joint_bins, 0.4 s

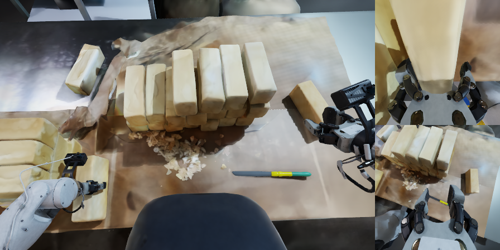R joints 135 -51 -103 -121 50 -9 44, 375 -328 444, 73 27 -63, 35 -94 1, 48. L joints -53 14 60 -131 12 32 -70, 288 373 76, 21 0 -98, 1 -100 0, 105. Camera 168 1 922, 39 -2 -92, -4 -100 0

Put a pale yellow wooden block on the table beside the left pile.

128 128 128 128 128 128 128 101 127 126 129 129 126 129 128 218
